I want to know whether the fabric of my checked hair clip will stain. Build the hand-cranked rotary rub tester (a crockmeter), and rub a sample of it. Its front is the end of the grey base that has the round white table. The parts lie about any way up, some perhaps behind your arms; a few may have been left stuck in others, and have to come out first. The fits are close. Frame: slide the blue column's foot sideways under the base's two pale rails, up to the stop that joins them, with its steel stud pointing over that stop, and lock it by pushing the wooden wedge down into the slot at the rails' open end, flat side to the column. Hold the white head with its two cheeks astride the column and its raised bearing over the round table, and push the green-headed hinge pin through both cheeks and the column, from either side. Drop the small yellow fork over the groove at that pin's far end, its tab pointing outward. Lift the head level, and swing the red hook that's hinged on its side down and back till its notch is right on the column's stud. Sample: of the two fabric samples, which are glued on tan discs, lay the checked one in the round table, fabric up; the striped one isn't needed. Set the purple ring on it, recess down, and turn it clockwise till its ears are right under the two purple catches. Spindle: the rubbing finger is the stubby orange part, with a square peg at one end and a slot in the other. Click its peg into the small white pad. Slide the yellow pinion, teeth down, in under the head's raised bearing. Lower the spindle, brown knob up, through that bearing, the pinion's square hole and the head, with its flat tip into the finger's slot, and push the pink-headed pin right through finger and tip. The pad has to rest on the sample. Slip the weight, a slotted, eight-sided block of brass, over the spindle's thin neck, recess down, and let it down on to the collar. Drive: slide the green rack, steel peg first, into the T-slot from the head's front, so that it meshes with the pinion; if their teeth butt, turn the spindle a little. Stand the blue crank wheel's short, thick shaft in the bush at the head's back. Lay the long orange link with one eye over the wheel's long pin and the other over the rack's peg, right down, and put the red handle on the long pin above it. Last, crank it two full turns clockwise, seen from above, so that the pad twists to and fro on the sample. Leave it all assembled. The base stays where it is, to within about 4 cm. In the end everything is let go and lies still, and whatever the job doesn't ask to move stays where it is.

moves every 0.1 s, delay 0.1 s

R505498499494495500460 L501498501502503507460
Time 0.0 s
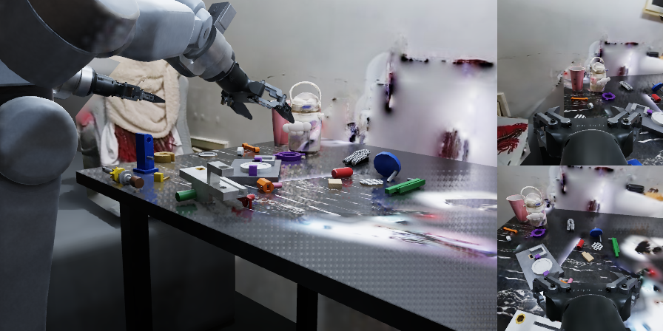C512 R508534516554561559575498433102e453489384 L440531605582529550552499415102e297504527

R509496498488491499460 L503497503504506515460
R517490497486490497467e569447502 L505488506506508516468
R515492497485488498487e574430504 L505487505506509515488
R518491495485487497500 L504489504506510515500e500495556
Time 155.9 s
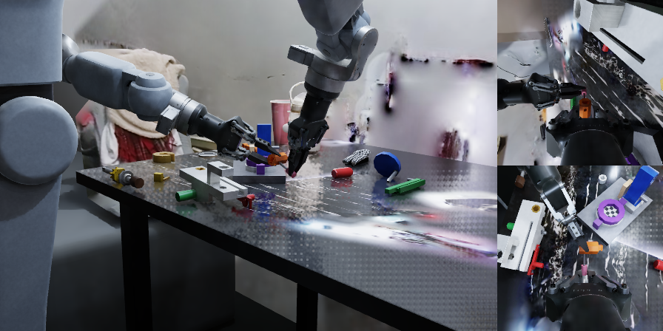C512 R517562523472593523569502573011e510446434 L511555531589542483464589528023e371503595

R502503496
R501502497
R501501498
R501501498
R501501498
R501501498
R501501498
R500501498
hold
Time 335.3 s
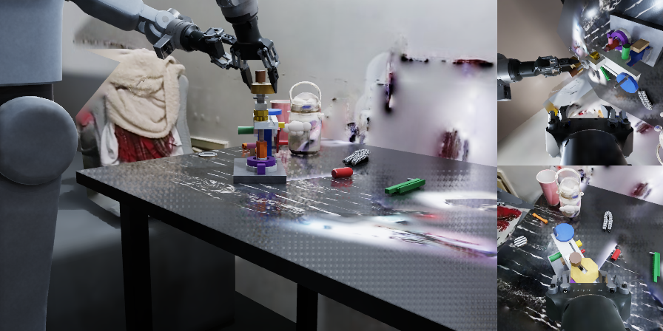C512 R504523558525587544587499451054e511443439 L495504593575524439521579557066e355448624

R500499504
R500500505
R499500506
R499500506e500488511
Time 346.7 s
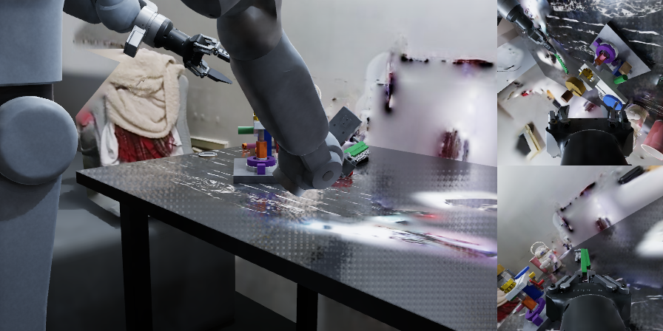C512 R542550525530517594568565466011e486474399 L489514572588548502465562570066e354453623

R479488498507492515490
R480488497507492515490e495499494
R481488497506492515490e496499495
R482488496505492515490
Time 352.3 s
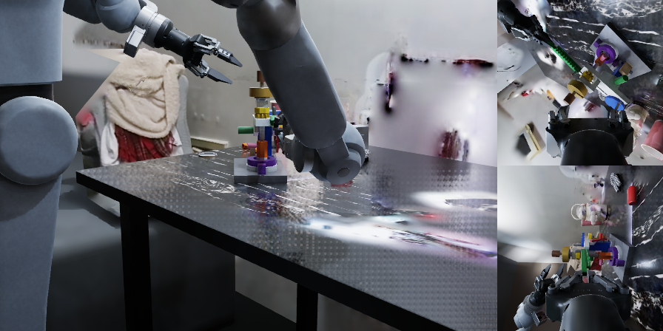C512 R509536529476501597503600500011e491472403 L489514572588548502465562570066e354453623

hold
R496502499
R494504498499499501490
R494504499
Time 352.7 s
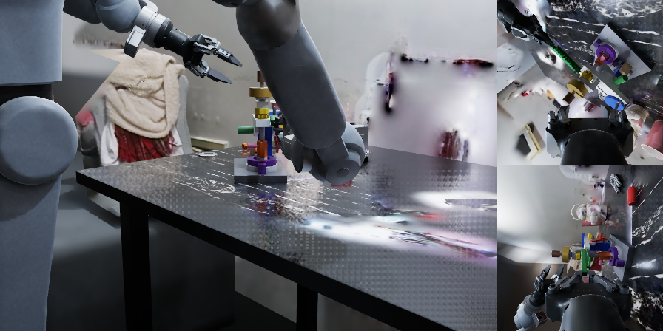C512 R509536529477501597503600500011e491472403 L489514572588548502465562570066e354453623

R496502499
R498501500
R498502499
R498502499
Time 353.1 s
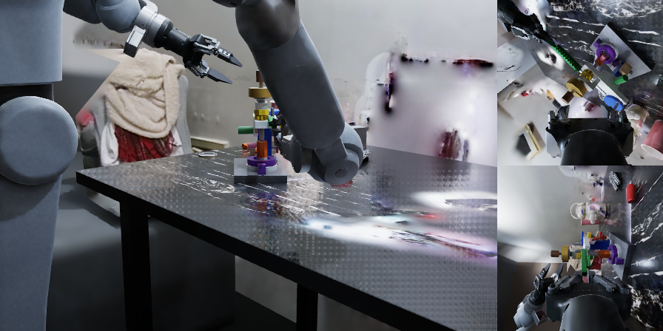C512 R508536529476501597502600499011e491472403 L489514572588548502465562570066e354453623

R498502499
R499502499
R499502499
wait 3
R499501502
R499501504
R499501506500499500490
R500500500500500500490
R500500500
hold
hold
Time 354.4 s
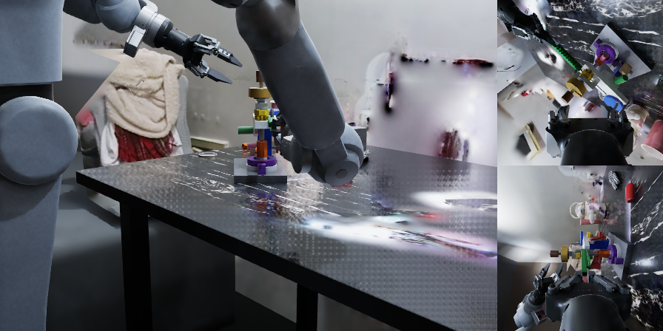C512 R508537529476501597502600499011e491472403 L489514572588548502465562570066e354453623

R500499499
R501499497500499499490
R501499497
hold
hold
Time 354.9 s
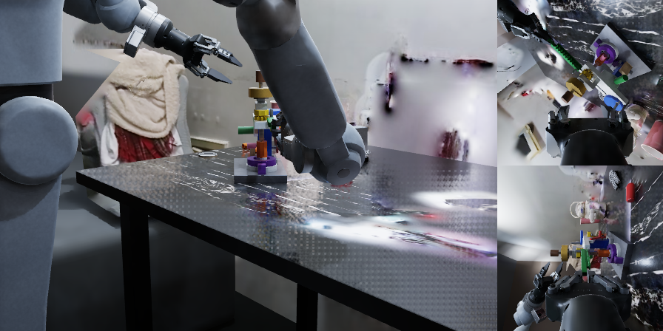C512 R508536529475501597502600499011e491472403 L489514572588548502465562570066e354453623

hold
R502500501
R503500501501499500490
R502500501
R501501501
hold
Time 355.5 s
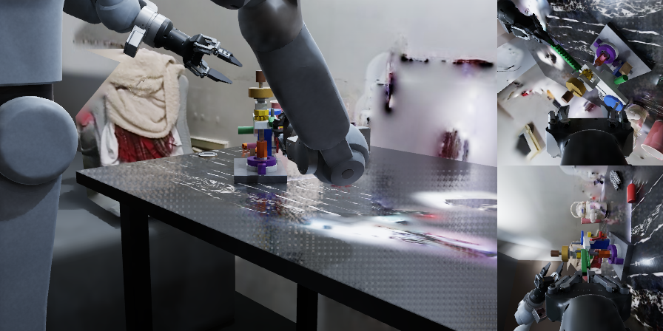C512 R509536529474501597503600500011e492472404 L489514572588548502465562570066e354453623

hold
R500500503
R500500504
R500499506
R501499507
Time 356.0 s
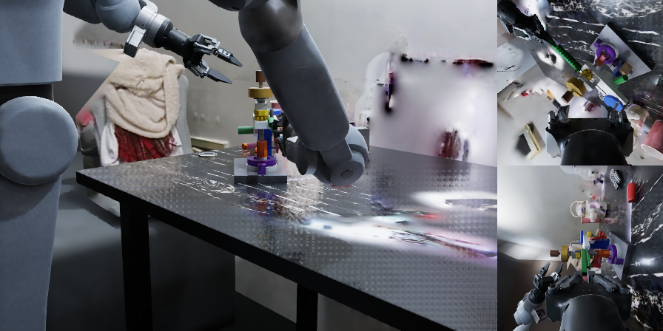C512 R508537530474501597502600500011e492473405 L489514572588548502465562570066e354453623

R501499507
R501499507e506496506
R501499507e507495507
R500500508
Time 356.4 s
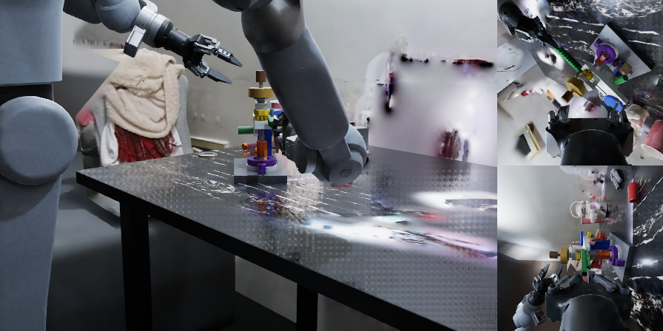C512 R508537532474501597502600500011e493473406 L489514572588548502465562570066e354453623

R501499508
R501499508
R501499508
R501499508
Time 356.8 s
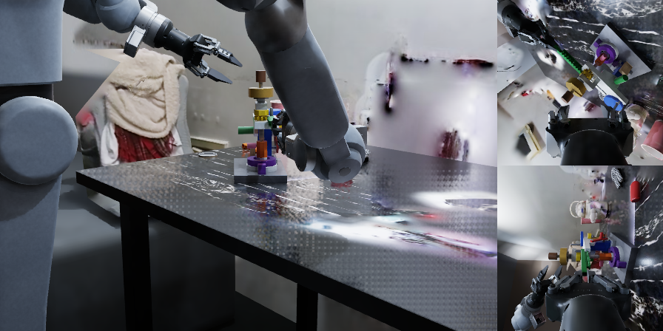C512 R508537535474501596502600500011e495472409 L489514572588548502465562570066e354453623

R501499508e506496507
R501499508e506495508
R500500508
R500499508
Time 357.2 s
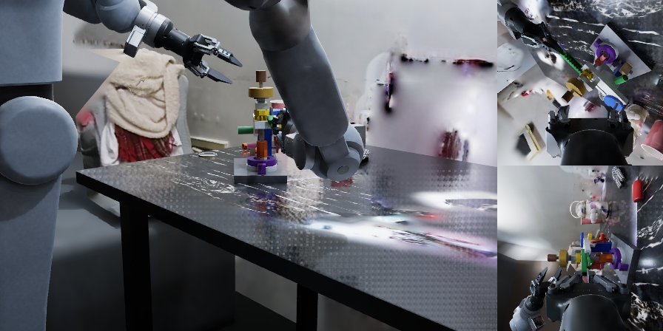C512 R508537538474501596502600500011e496472411 L489514572588548502465562570066e354453623

R500499508
R501499508
R501499509
R501499509
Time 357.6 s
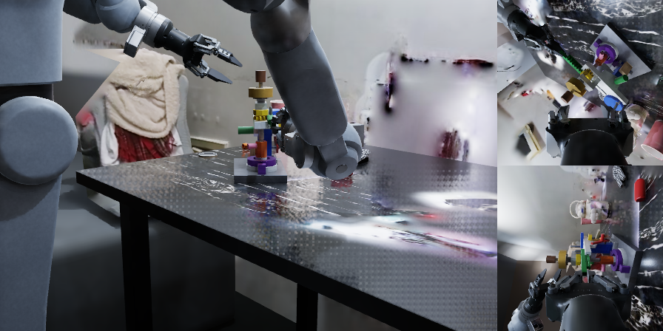C512 R508537541474501596502600500011e497473412 L489514572588548502465562570066e354453623

R501499508e506496508
R501499508e506495508
R501499508
R501499508
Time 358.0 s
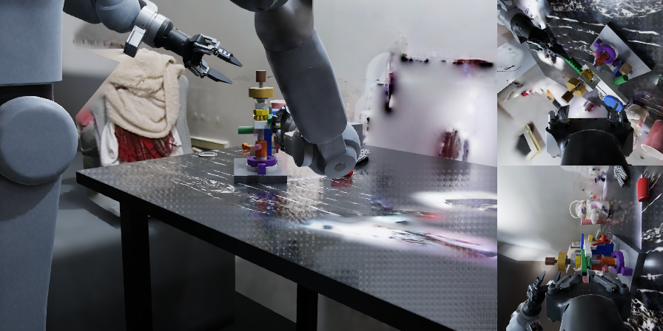C512 R508537544474501596502600500011e498472415 L489514572588548502465562570066e354453623

R501499508
R501499508
R501499509
R501499509
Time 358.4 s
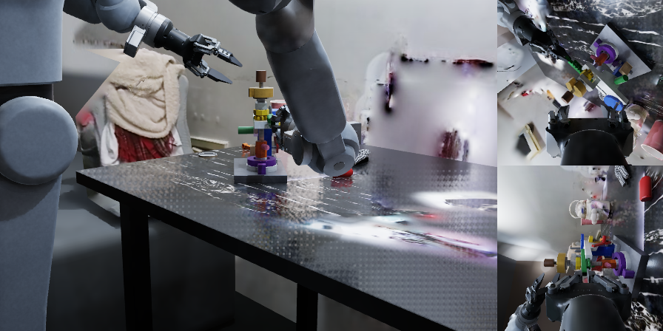C512 R508537546474501596502600500011e499473417 L489514572588548502465562570066e354453623

R501499509e505497508
R501499508e505496509
R501499508
R501499508
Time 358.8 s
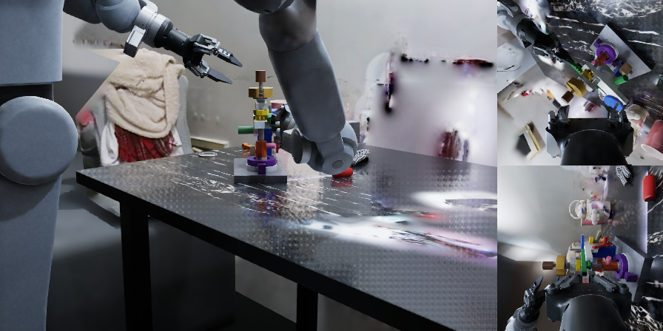C512 R508537550474501596502600500011e500472420 L489514572588548502465562570066e354453623

R501499508
R501499505
R501499503
R501499502
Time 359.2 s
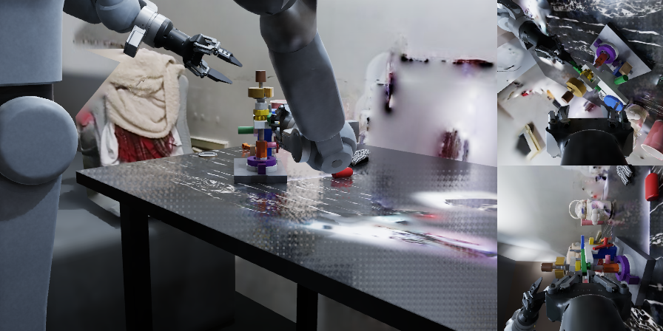C512 R508537552474501596502600500011e501473421 L489514572588548502465562570066e354453623

hold
hold
hold
hold
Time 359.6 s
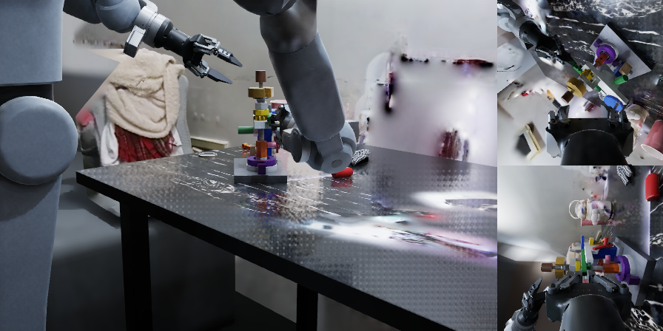C512 R508537552474501596502600500011e501473421 L489514572588548502465562570066e354453623

hold
hold
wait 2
R501499500500500501516
R501499500500500501516
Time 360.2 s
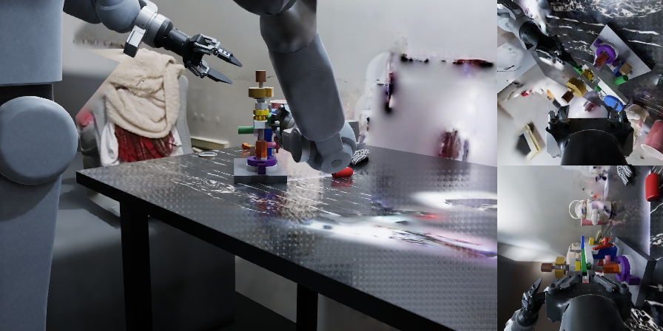C512 R508537552474501597502600500012e501473421 L489514572588548502465562570066e354453623

R500500500500500500513
R498502499
R498503498
R497503498
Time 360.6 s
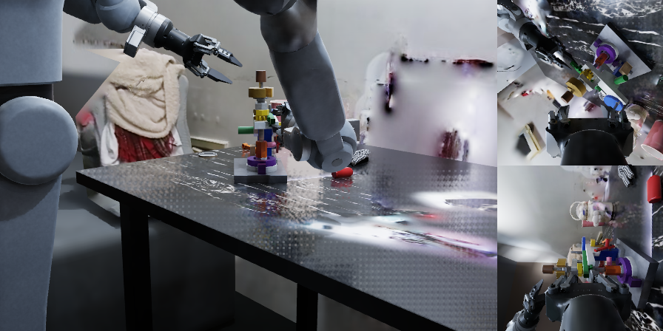C512 R509536552474500597502600500025e501473421 L489514572588548502465562570066e354453623

R497503498
R498502488498500500500 L501509513502500503536
R499501477497500499500 L501517526505500506536
R501501471497500498500 L502520534506499507526
R489498486494501495500 L501521534506500507508
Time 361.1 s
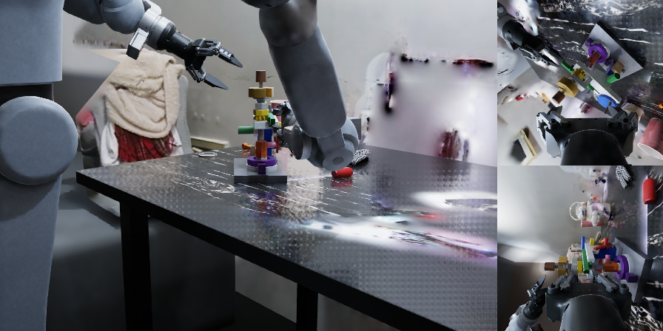C512 R509536547475502597503600499025e500470417 L490518577585553503462557573098e354452623

R477495501490501493500 L501521534506500507500
R469488508491500494500 L502521535506499507500
R469487508491500494500 L502520533505500508500
R469489507490501493500 L502521533505500508500
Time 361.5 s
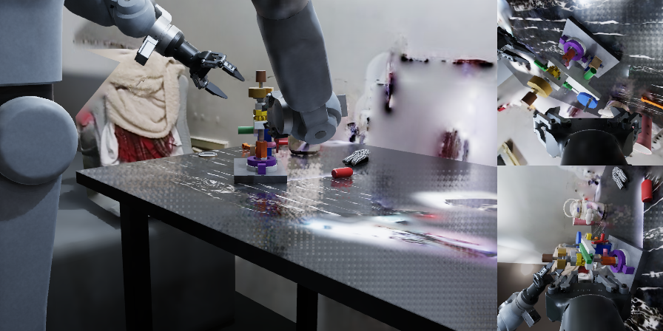C512 R503535547479518596513598485025e498463409 L490526590579561507457546578101e354451624

R469488508491500493500 L503519534506500507500e505503500
R468488508491499493500 L502521532506501507500e506504500
R469488508490500493500 L502520534505500507500
R469488508490500493500 L502520533505500508500
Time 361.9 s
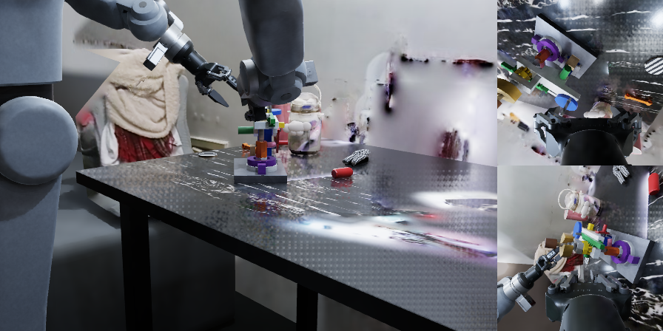C512 R493532551484535592523592469025e497458405 L490534602572568511454535581101e356451624

R468488508491499493500 L502520534505501508500
R469488508491499493500 L502520534505501508500
R469489509490499494500 L501520535505500507500
R468488510490498494500 L502519533505501507500
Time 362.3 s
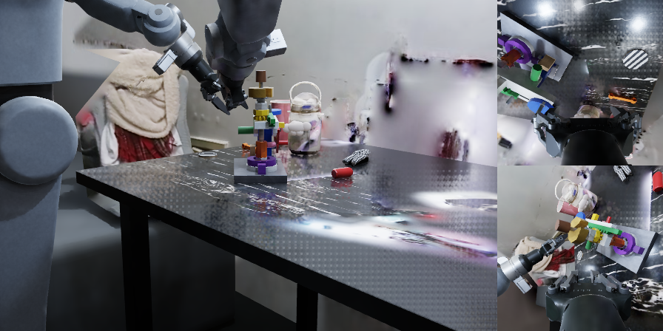C512 R483529554490550586532583455025e499455406 L491543614564575515452525584101e361450624

R469488509490498493500e510505520 L501521534505501508500
R470489509490498493500e511507525 L502519535505501508500
R468489509490498494500 L502519535505501508500
R469489510490497494500 L502519536505501508500e517507497
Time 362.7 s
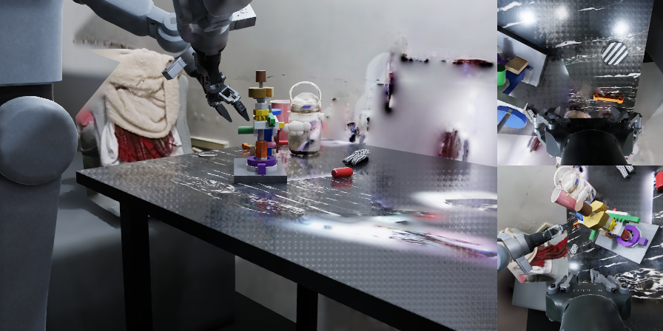C512 R472525557495565576540571442025e503456416 L492551626556581518452514587101e368450623

R470489510491497494500 L501519535505501508500e517508496
R471489510490498493500 L503522532503500507500
R471490509490497494500 L505522528503500505500
R474490510492497495500 L503522525503500505500
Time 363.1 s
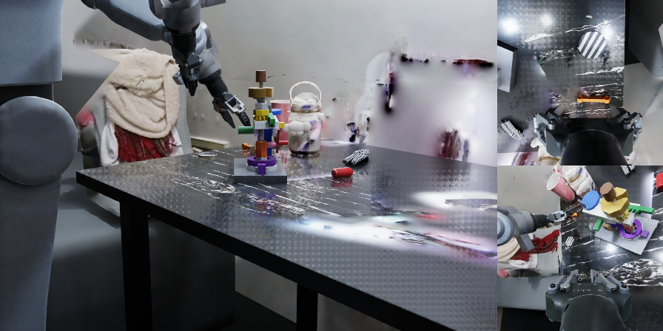C512 R460521561500577563547556432025e509456436 L494560639547585522453503588101e376453621

R484494506494498496500e503504536 L501517518502500504500
R487495506495498496500e500506532 L501507510
R487497505494499497500 L499503504
R487497505495499498500 L499502501
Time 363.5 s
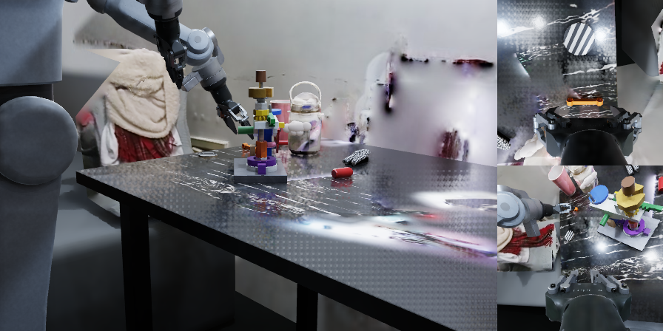C512 R455519562503582557551547428025e511456450 L494564643545586523453500588101e380455620

R491496505497499497500
R493498503497499498500
R493499503497499498500
R495499503497500498500 Le503494500
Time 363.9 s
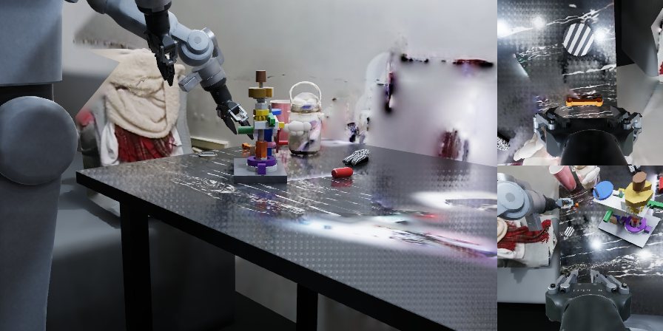C512 R450518564505585552553542426025e511455460 L494564644544587523453500588101e380455620

R494498503497499498500 Le504494500
R495498503497499498500 L501498501
R498499502 L501498500
hold
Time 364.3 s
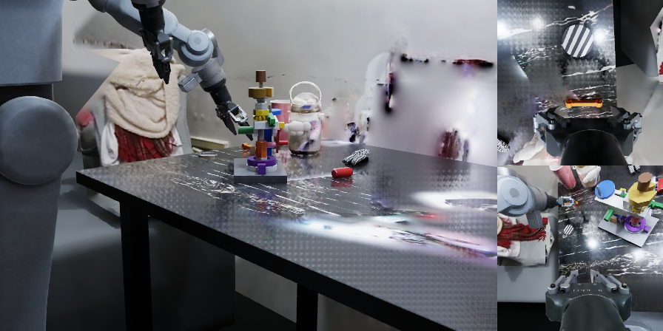C512 R448517565507587549554538425025e510453467 L494564644544587523454500589101e382453620

R501502499
R501502499
hold
R501501499
R501501499
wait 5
L504506503499500503500
L508511504498500505500
L509511506498499504500
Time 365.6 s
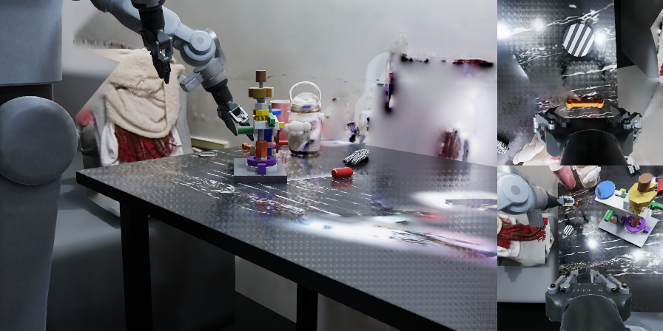C512 R448517565507587549554537425025e510453467 L495565643542588522454500589101e383454619

L504511508
L502510507
L501509503
L502508502e509499497
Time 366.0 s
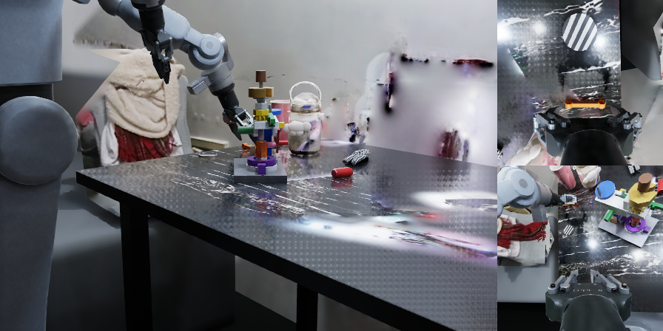C512 R448517565507587549554537425025e510453467 L497569645540589521453500588101e389456616

L502505502e508496497
L502504503
L503505504
L502506502
